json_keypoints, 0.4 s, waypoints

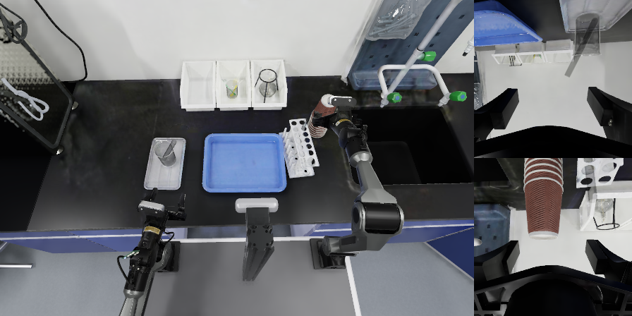R 442 -318 246, 81 -3 -59, 5 100 1, 86. L 178 264 167, 96 -19 -22, 21 98 3, 86. Camera -144 33 1047, 46 -1 -89, -2 -100 0
{"right": {"points": [345.4, -313.8, 317.2, 439.6, -370.8, 245.9, 444.8, -264.9, 247.0]}, "left": {"points": [63.5, 287.4, 193.9, 189.0, 315.9, 169.0, 167.2, 212.2, 165.6]}}

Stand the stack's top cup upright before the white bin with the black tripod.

{"right": {"points": [376.4, -320.2, 323.6, 470.3, -378.2, 252.8, 476.5, -272.3, 253.7]}}
